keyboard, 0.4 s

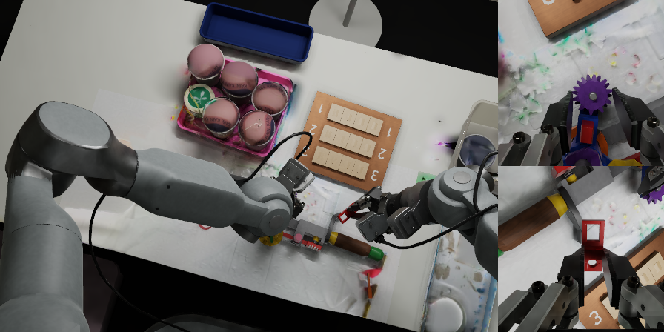R 210 1228 186, -41 91 10, -55 -33 77, 18. L 82 1278 229, 18 96 22, 74 1 -67, 35. Camera 1317, 0 97 22, 100 0 0

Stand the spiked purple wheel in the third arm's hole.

R> x18 L> x35
